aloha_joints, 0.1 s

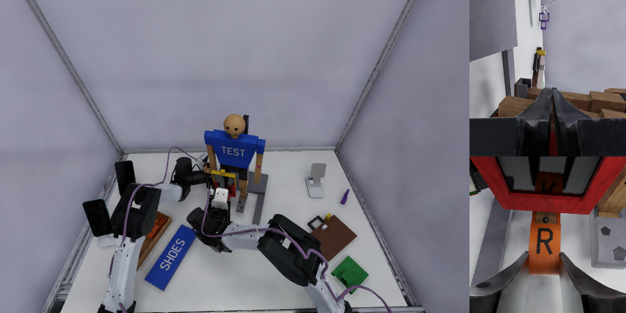R joints 57 125 76 7 64 37, 384 21 66, 94 -22 -28, -22 -98 1, 31. L joints -16 138 87 37 55 -77, 491 5 110, 32 -94 -13, 1 -14 99, 0. Camera -79 -18 836, 69 -1 -72, -2 -100 0
[-0.275, 2.411, 1.519, 0.643, 0.962, -1.335, 0.00, 0.997, 2.177, 1.327, 0.123, 1.120, 0.651, 0.34]

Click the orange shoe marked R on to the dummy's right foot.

[-0.284, 2.417, 1.524, 0.649, 1.025, -1.336, 0.00, 0.983, 2.175, 1.383, 0.030, 1.104, 0.702, 0.00]
